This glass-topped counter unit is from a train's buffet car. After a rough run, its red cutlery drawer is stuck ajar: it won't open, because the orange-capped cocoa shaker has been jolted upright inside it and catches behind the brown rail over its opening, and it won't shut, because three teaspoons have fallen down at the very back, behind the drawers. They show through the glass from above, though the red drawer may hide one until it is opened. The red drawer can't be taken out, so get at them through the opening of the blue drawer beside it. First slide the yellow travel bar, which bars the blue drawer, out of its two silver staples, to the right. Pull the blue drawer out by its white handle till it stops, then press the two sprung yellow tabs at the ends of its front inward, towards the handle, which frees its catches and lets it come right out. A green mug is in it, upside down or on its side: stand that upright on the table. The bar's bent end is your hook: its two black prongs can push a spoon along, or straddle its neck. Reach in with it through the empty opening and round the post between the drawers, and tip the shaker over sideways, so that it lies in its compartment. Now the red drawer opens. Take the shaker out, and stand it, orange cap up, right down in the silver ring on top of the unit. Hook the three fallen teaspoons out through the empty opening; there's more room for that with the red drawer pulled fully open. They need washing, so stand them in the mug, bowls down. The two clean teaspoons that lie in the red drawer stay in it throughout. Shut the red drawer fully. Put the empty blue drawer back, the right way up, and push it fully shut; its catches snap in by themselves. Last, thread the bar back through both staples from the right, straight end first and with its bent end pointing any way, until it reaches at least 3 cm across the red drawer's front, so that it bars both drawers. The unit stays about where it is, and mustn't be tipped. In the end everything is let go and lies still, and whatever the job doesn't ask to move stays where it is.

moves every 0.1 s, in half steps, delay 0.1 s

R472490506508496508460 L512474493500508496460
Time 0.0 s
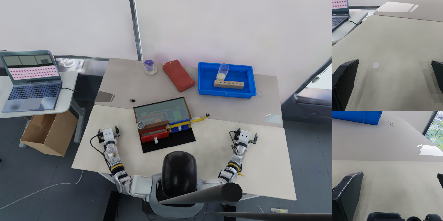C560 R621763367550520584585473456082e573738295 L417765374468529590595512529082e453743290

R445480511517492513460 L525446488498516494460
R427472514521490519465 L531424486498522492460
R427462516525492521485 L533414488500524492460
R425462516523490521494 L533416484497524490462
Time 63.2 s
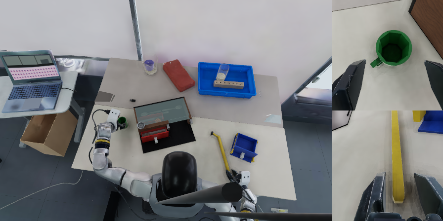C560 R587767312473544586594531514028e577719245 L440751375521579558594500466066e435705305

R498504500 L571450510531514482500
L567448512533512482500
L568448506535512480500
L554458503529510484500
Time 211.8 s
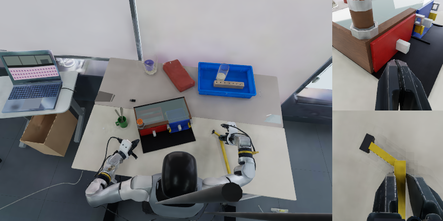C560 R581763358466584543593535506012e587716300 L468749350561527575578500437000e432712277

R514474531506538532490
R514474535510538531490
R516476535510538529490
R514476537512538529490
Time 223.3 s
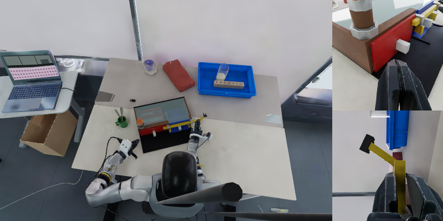C560 R549755379526507596501600493012e544748292 L468749350561526575578500437000e432712277

R492504496
R494504498e500500502 Le500500500
R490502497
R492502498e504500502 Le500500500
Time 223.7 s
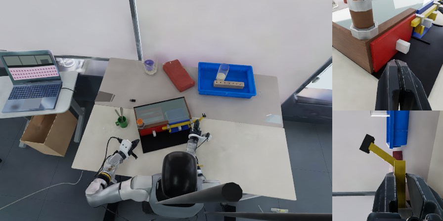C560 R548755379526507596500600493012e544748292 L468749350561526575578500437000e432712277

R492504498
R488504497
R492504496e500500502 Le500500500
R494502498
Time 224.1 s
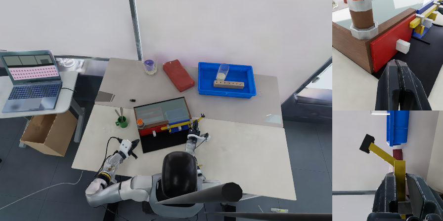C560 R546754378526507596500600493012e544748292 L468749350561526575578500437000e432712277

R498504500
hold
hold
hold
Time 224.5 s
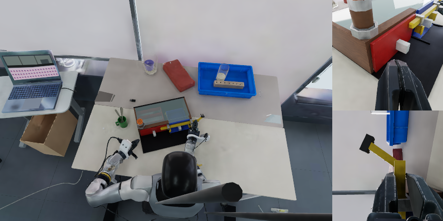C560 R546754378526507596501600493012e544748293 L468749350561526575578500437000e432712277

hold
R498502500500500500518 L500502500498500500540
R498504500500500502518 L500500500498500500540
R498498500500500502512 L500500500500500500529
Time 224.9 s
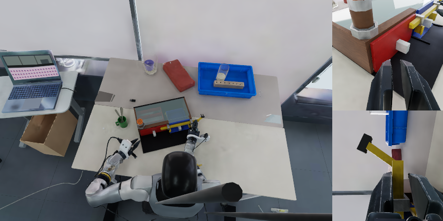C560 R546755378526508596501600492023e544748293 L468750350561527575578500437020e432712277

R500494502 L500500500500500500509
R503492486
R506492470
R520488463
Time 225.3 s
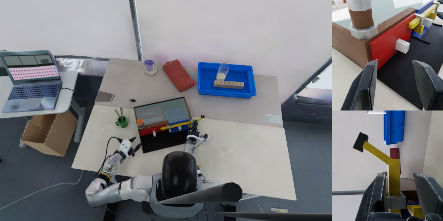C560 R546756376525509596499600491029e545748290 L469750349561527575577500437039e432712277

R534480466
R547474477
R547474487
R546478493
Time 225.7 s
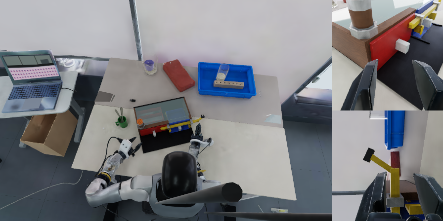C560 R551754371525508597500600492029e548749285 L469750349561527575577500437039e432712277

R536490496
R532490496
R530492496
R532492494
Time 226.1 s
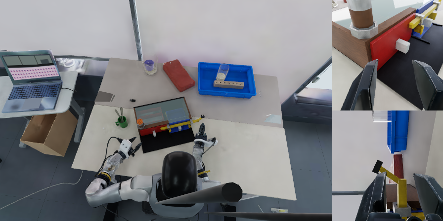C560 R555752371524507597500600492029e552749284 L468750349561527575578500437039e432712277

R530494494
R528494494
R530494496
R530494496500504498500
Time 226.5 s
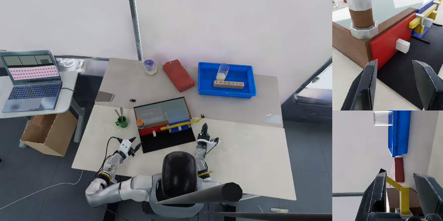C560 R558751370524507597500600492029e554749283 L468750349561527575578500437039e432712277

R526494496e498500494
R520496495e494502494
R516496495
R514496497
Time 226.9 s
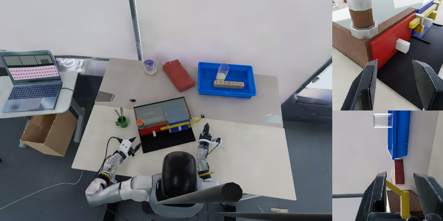C560 R560750370524508597499600492029e554749282 L468750349561527575578500437039e432712277

R512498497
R512498497
R510498497
R506498500
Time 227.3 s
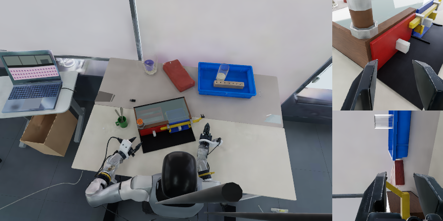C560 R561750370525507597500600492029e554749282 L468750349561527575578500437039e432712277

R504498500
hold
hold
hold
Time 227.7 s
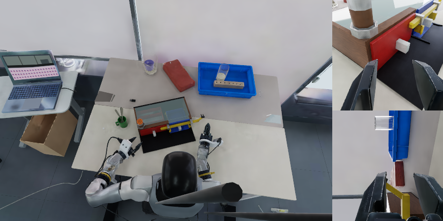C560 R562750370526507596500600492029e554749282 L468750349561527575578500437039e432712277

hold
hold
hold
hold
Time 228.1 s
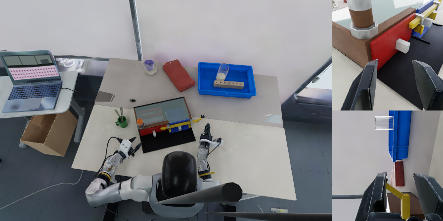C560 R562750370526507596500600492029e554749282 L468750349561527575578500437039e432712277

hold
hold
hold
hold
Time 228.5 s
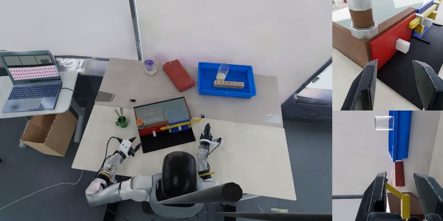C560 R562750370526507596500600492029e554749282 L468750349561527575578500437039e432712277

hold
hold
hold
hold
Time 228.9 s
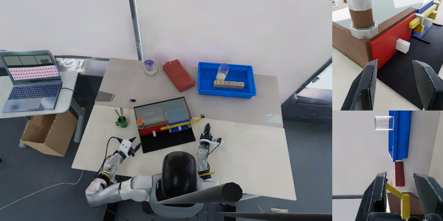C560 R562750370526507596501600492029e554749282 L468750349561527575578500437039e432712277

done
